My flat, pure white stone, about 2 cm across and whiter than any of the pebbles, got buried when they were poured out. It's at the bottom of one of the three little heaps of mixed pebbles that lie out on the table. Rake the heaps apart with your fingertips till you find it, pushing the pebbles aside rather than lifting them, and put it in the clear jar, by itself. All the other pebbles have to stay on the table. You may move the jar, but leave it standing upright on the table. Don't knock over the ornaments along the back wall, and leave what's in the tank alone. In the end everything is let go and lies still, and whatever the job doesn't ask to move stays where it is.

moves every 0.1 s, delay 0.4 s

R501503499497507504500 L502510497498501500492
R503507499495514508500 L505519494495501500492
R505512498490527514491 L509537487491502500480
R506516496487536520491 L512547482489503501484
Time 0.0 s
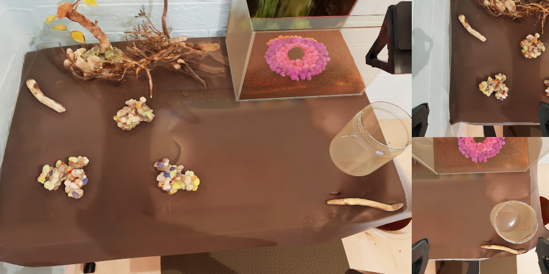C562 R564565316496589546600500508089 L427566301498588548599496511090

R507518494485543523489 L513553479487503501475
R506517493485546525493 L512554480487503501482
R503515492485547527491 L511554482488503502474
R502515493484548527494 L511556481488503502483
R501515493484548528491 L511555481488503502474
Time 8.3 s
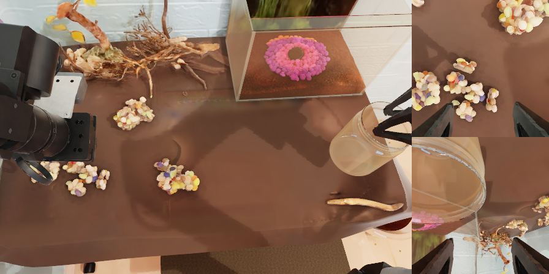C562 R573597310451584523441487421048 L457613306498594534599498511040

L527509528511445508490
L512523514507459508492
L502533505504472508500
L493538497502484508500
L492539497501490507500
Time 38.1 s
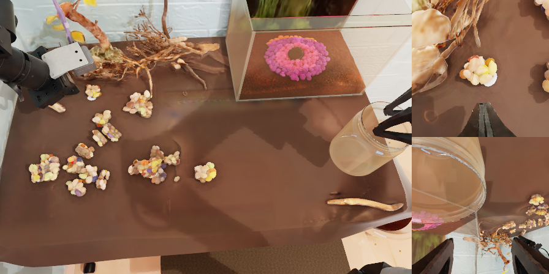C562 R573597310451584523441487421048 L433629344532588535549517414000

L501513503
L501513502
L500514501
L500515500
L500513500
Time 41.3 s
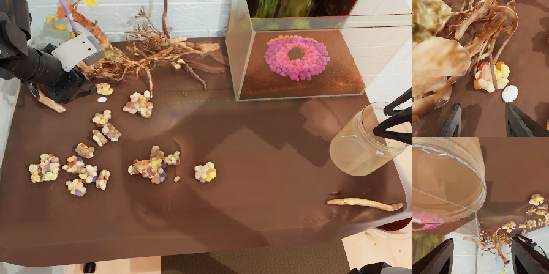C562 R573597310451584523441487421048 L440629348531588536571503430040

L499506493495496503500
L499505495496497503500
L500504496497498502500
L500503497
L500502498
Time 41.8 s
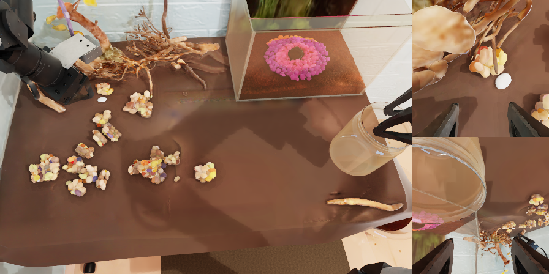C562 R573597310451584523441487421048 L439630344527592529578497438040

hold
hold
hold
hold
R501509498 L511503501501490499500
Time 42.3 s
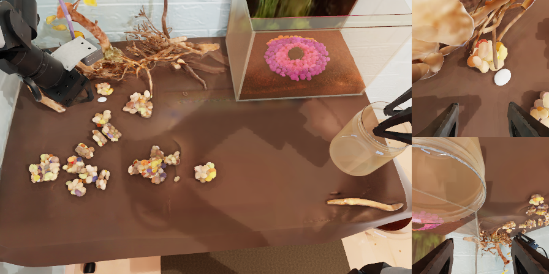C562 R573597310451584523441487421048 L439631343525593527579497439040

R502518496 L520506503502480499500
R502528495 L523509504503477499494
R503531497 L519503509506477499494
R505529501503500499500 L505498515508482500500
R505528503504500498500 L499502512507488500500
R505519505503500498500 L495502508505493500500
R504511505 L496502504503496500500
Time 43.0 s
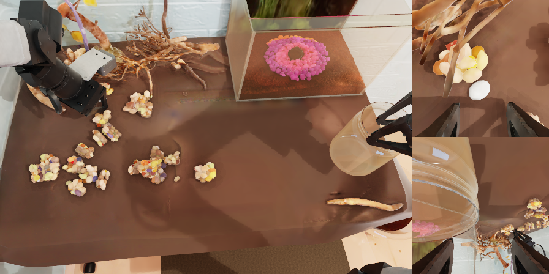C562 R572604308449584520441483421048 L447637341521594527588495452035

R504505505 L496502501502497500500
R503505503 L497502500
R502504502 L497502499
R502504501 L497502498
R501504501 L497502497
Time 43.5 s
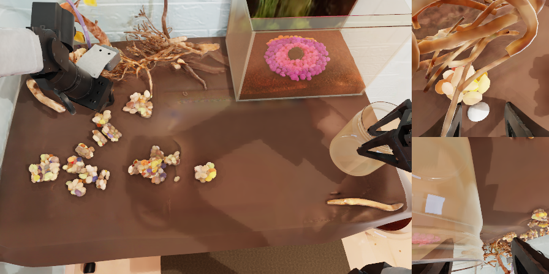C562 R573610308451584523441487421048 L448638345518592534592496460035

R501503500 L497502497
L497502496
L497502496
L497502496
L497502496
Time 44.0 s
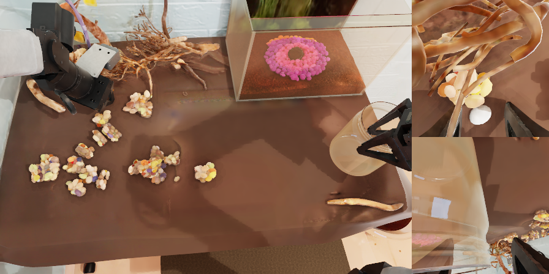C562 R573610309451584523441487421048 L448638345518592536592497461035

L497502497
L498502496
L498502497
R500500500500500500460 L498501497498500500466
R500500500500500500460 L498501498499500500466
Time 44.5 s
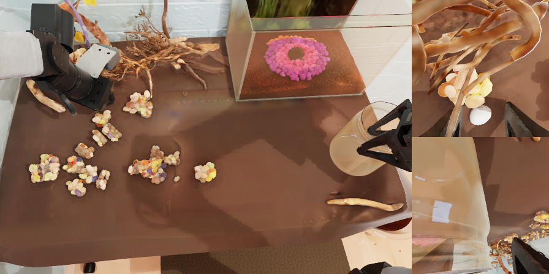C562 R573611309451584523441487421048 L448638345518591537592497461035

R500500500500500500472 L501501498499500500485
R500500500500500500491 L502501498499501500485
R500500500500500500492 L502501498499501500485
R500500500500500500492 L502501498
R500500500500500500492 L502501499
R499487500 L501492498
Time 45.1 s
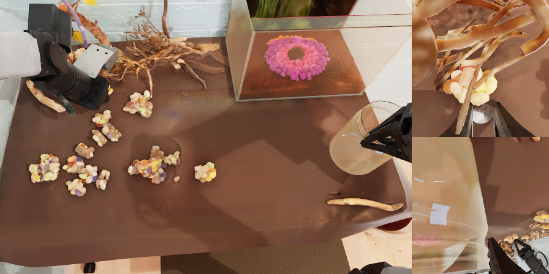C562 R573611309451584523441487421008 L447638345518591537592497462016

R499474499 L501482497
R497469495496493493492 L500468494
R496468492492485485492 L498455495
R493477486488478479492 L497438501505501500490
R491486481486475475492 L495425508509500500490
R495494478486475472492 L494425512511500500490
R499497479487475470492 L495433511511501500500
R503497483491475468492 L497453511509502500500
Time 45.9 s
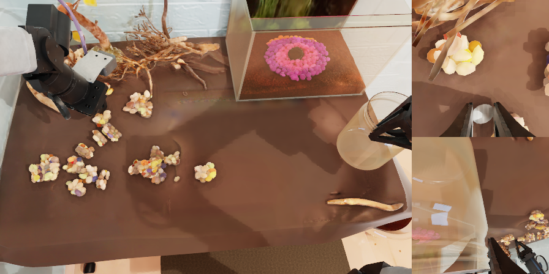C562 R573603309457589514449489415008 L447634337518595526592493462016

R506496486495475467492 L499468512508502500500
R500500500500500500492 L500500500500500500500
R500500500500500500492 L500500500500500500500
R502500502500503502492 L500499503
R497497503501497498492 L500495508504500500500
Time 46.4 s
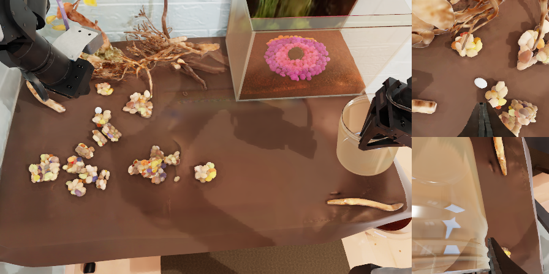C562 R568605303487599490478487403008 L446619336517595526593493463000

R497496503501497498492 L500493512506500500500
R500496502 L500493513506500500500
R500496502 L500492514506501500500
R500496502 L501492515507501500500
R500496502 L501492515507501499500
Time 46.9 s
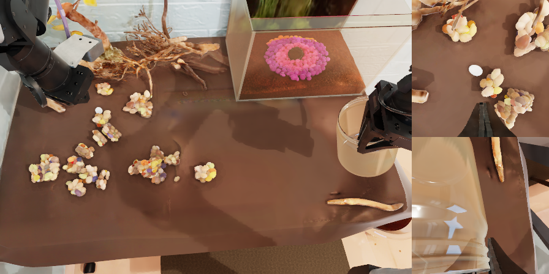C562 R568606303486598488477485404008 L445621332517596521593492464000

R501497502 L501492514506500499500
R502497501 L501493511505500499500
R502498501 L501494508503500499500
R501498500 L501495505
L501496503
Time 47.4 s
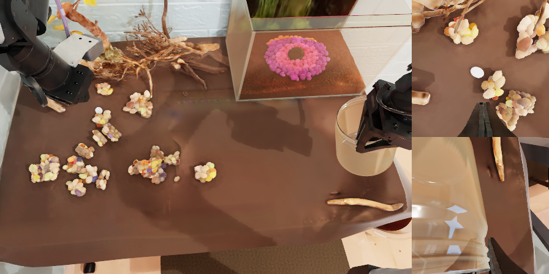C562 R568605303486598489478486403008 L445621334517596524593493464000

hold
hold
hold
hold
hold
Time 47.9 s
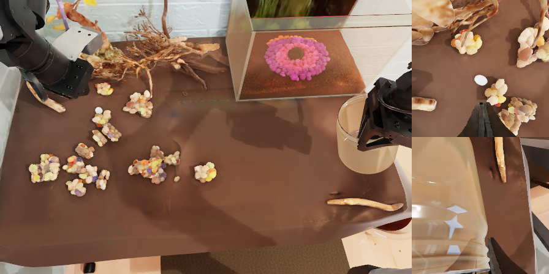C562 R568605304487599489478487403008 L445619336517595527593494463000

R501499497500496495492 L500505499498490501514
R502500496500492489492 L499509499496480501508
R504501494500486480492 L499514500494469502511
R507503492500482473492 L498519500493462503500
R509509491501479469492 L499522500492458503512
R512512494502478467492 L497521501492456503508
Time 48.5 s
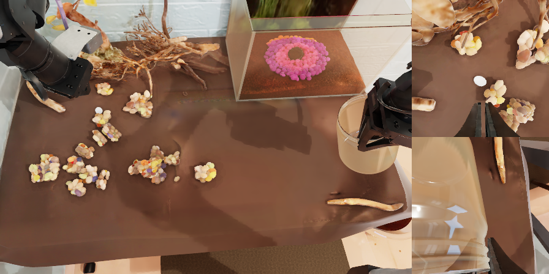C562 R568604303491599489481487403008 L445619336516595527595492470010

R512516499505477467492 L495518502493454504512
R511517505507477466492 L493516502493453505508
R509519510511476467492 L494519499494461505507
R507520514514476468492 L494523496494468505500
R505520517518476469492 L494525494496479504500
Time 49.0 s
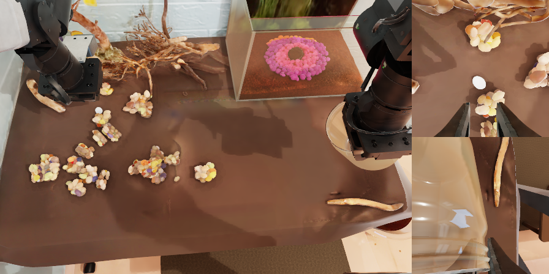C562 R567607299527596492508490401008 L447626337505598522598492516025

R503519520521476470492 L495525495497487504500
R501518522523476472492 L496522496499493504500
R500516524525477473492 L497523495499497504500
R499512523523483480493 L497519493498498504500
R498509522520488486493 L497515493498499504500
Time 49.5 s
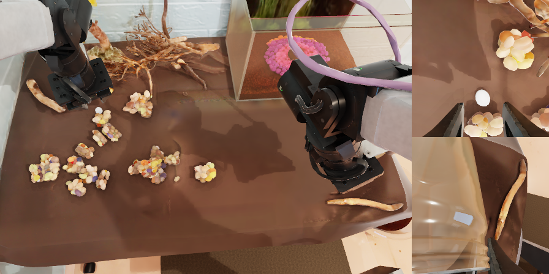C562 R566617298558580517540491409008 L446633339497599516587495550031

R499509520515494491493 L497510493498499505500
R501512514510498494493 L497509492498499505500
R502513509507499496493 L497509491497499504500
R502514506506500497493 L497509491497500504500
R503509504505500497493 L498507492497500504500
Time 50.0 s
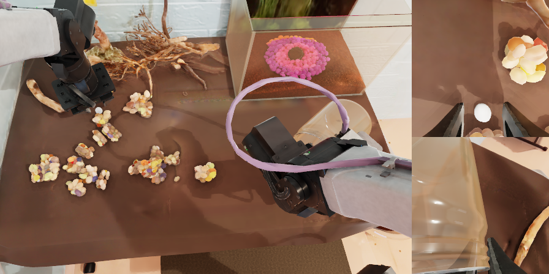C562 R565624302565560546560496420008 L446636340496598517585494552031

R503507502504500498493 L498505495498500503500
R503505500 L499504496
R503504499 L499504496
R503504498 L499503497
R503504498 L499504497
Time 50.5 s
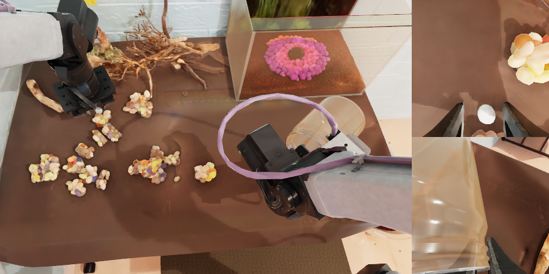C562 R565628305566556549560499420008 L446638339493598517585497552031

R503503498 L500503497
R502502498 L500503497
R502502498 L500503497
R501501498 L500503497
R501501498 L501503497
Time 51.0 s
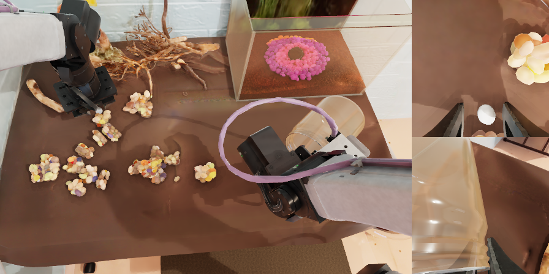C562 R565628305566555551560500420008 L446638339492598517585498552031

L501503497
L501503497
L501503497
L501503497
L500503497
L500503497
L500503497
L503500495495500497500
L505498493491500495500
L505498494491500495500
L505498493492500495500
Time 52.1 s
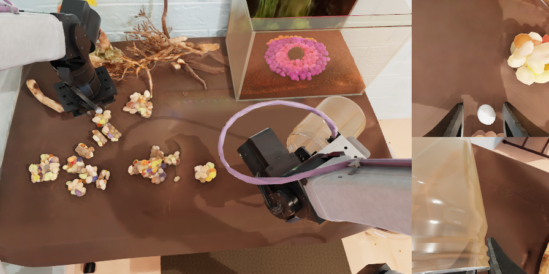C562 R566629305567554551560500420008 L446638339492598517585498552031

L505501493495500495500
L504504494496500496500
L504504495496500496500
L504504495496500496500
L504504495496501496500
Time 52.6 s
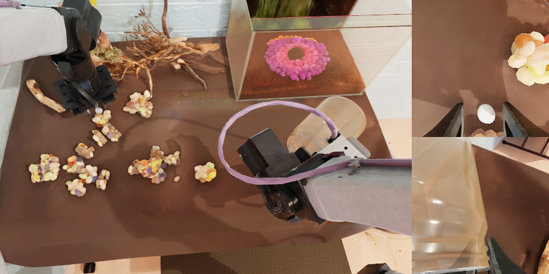C562 R566629305567554550560499420008 L446638339493599512585500552031

L504504495496501496500
L504504495496501496500
L504504495496501497500
L504504495497501498500
L504504495497501499500
L503504495
L502504495
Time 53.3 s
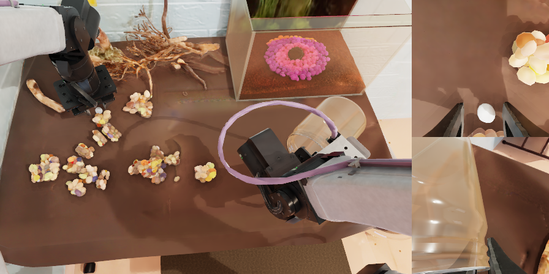C562 R566629305567554550560499420008 L446638339495599511585499553031

L502504495
L502504495
L502504495
L502504495
L502504495
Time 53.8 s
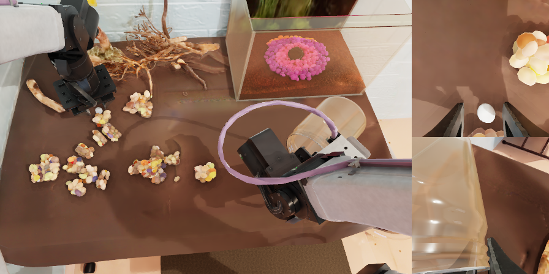C562 R566629305567554550560499420008 L446638339495599510585499553031

L502499494
L502494493
L502494493
L502494494
L500496496
L500499497
L499501498
L499503498
L499503498
L499503498
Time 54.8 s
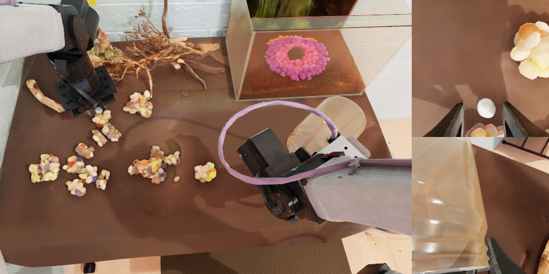C562 R566629305567554550560500420008 L447638338497600509585498553031

L500503498
L500503498
L499503498
L499503498
L499503498
L500503498
L500503498
L499503498
L499503498
L499503498
L500503498
L500503498500500501469
L499503498500500501469
L499503498500500501488
L499503498500500501488
L499503498500501501488
L499495499
L499488499
L499481499
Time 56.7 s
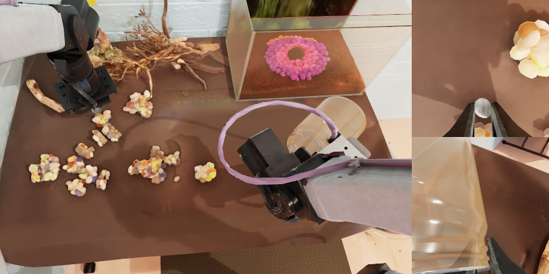C562 R566629305567554550560500420008 L447638337497600508585498553013

L498473501
L498474506503500502490
L498475511506501502490
L498479512507501502490
L498480513508501502490
L498480514508501502490
L498480514508501502490
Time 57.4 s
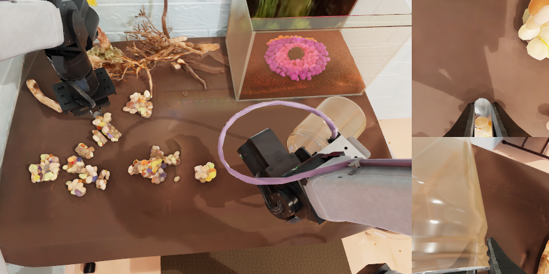C562 R566629305567554550560500420008 L447636334498600502585500553013

L498480514508500502490
L498481513508500502490
L498484510507500502490
L498488508505500501490
L498495505
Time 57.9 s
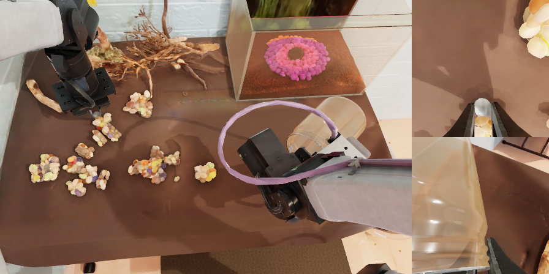C562 R566629305567554550560500420008 L447635335498600503585500553013

L499501502
L500503500
L500503499
L500503499
L500503499
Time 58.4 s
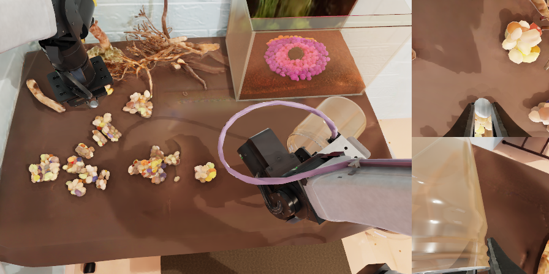C562 R566629305567554550560500420008 L447631337497600509585498553013

L500503498
L500503498
L500503498
L501503498
L501503498
R500500500500500500540 L502489496
R500500500500500500540 L503476493
R501498502501500499528 L510458487500501500490
R500494507504501499500 L517441484
R500494508505501499500 L539445475511510499490
R499494508505501499500 L556459467518518497490
R490490500506501500500 L569481458521523496490
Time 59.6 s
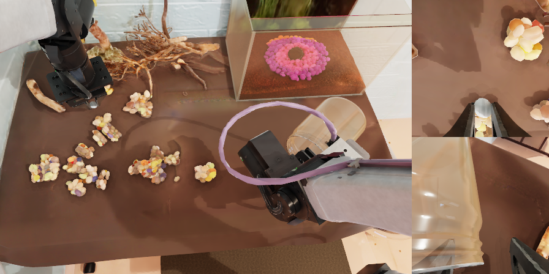C562 R566630303566558548561496421046 L447629336497600507585499552013

R482486491505501499500 L573493465524525495490
R475479482504502501500 L574497476527525494490
R478475474501504501500 L574495481529525494490
R492456477496510506500 L575491484531524493490
R504440481492515512500 L576489484531524492490
